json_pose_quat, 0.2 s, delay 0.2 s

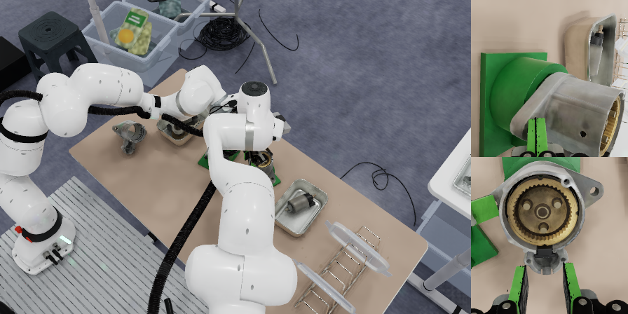R 562 -45 167, 0 0 -100, -28 -96 0, 34. L 621 3 92, -9 -75 -65, -8 -64 76, 0. Camera -37 -475 1303, 42 35 -83, 64 -77 0
{"right": {"position": [0.562, -0.045, 0.167], "rotation": [0.001, 0.990, -0.144, 0.000], "gripper": 0.034}, "left": {"position": [0.621, 0.003, 0.092], "rotation": [0.418, 0.906, -0.057, -0.025], "gripper": 0.000}}

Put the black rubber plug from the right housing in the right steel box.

{"right": {"position": [0.560, -0.044, 0.152], "rotation": [0.002, 0.990, -0.144, -0.002]}, "left": {"position": [0.621, 0.003, 0.083], "rotation": [0.415, 0.908, -0.057, -0.025]}}
